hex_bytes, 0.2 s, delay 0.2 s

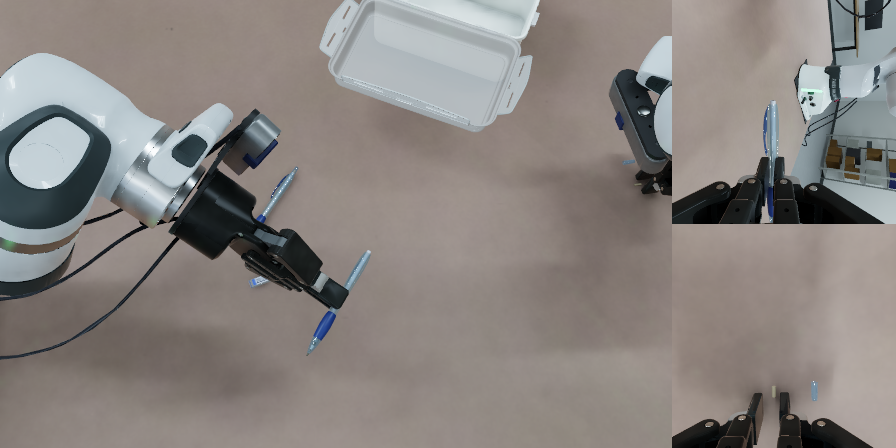R 428 783 441, 0 100 0, -16 0 99, 18. L 4 638 226, 80 41 -43, 32 -91 -26, 8. Camera 799, 1 90 43, 100 -1 0

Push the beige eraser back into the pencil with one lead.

7FD7FF7FC800800800CE7800800800800800800EFF
